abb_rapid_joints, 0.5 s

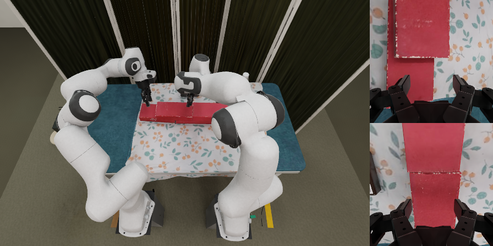R joints 24 17 -4 -114 14 133 57, 567 -7 180, -1 17 -98, -100 1 1, 66. L joints 49 52 -61 -91 28 93 24, 574 238 147, -42 -19 -89, -90 0 43, 66. Camera -158 -10 1103, 52 2 -85, 3 -100 0
T_ROB_R: MoveAbsJ [24.5,17.0,-3.6,-113.8,14.3,133.3,56.8], vmax, fine, tool0;
T_ROB_R: g_MoveTo 65.6;
T_ROB_L: MoveAbsJ [48.9,52.4,-60.8,-90.5,28.4,93.3,23.8], vmax, fine, tool0;
T_ROB_L: g_MoveTo 66.3;

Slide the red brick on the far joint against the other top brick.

T_ROB_R: MoveAbsJ [24.5,16.8,-3.6,-114.0,14.3,133.3,56.9], vmax, fine, tool0;
T_ROB_R: g_MoveTo 84.9;
T_ROB_L: MoveAbsJ [48.9,49.3,-61.1,-89.1,27.3,89.3,25.9], vmax, fine, tool0;
T_ROB_L: g_MoveTo 85.0;
